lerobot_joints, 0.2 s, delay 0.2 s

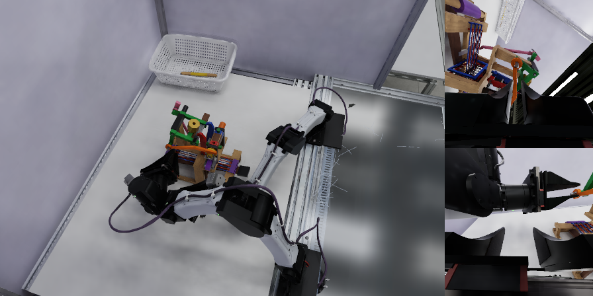R joints 68 163 127 70 64 -25, 382 220 151, 97 0 23, 3 -99 -13, 60. L joints -4 118 76 18 68 -92, 449 105 198, 29 -95 -14, 43 0 90, 17. Camera 126 621 1074, 16 -55 -82, -96 -28 -1
{"right_j1.pos": 68.3, "right_j2.pos": 163.1, "right_j3.pos": 126.8, "right_j4.pos": 70.0, "right_j5.pos": 64.4, "right_j6.pos": -24.7, "right_grip.pos": 71, "left_j1.pos": -3.7, "left_j2.pos": 117.9, "left_j3.pos": 76.0, "left_j4.pos": 17.8, "left_j5.pos": 68.3, "left_j6.pos": -91.8, "left_grip.pos": 20}

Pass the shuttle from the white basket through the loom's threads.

{"right_j1.pos": 68.3, "right_j2.pos": 163.1, "right_j3.pos": 126.8, "right_j4.pos": 70.0, "right_j5.pos": 64.4, "right_j6.pos": -24.7, "right_grip.pos": 71, "left_j1.pos": -3.9, "left_j2.pos": 117.3, "left_j3.pos": 77.2, "left_j4.pos": 16.2, "left_j5.pos": 68.4, "left_j6.pos": -91.0, "left_grip.pos": 19}
